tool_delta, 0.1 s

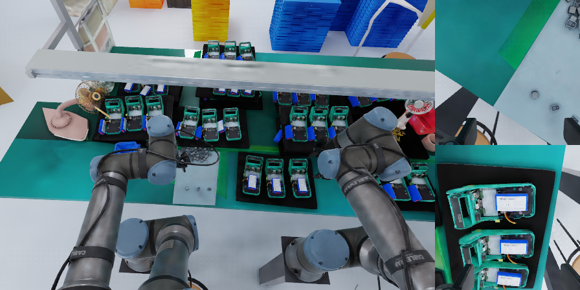R 383 794 432, -26 97 1, -3 0 -100, 87. L -151 860 419, 0 100 -1, 85 0 53, 87. Camera 1005, 2 83 55, 100 -3 0

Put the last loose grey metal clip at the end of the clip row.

R500500500500500500501 L502498495500500500501
